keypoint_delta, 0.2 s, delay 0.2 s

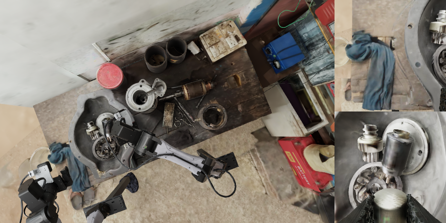R -210 1143 -26, -56 82 12, 78 47 42, 29. L -454 1082 -196, -17 88 45, 94 1 34, 93. Camera 1404, 0 100 5, 100 0 0

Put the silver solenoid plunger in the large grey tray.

R432544492508502511461476490 L500500500
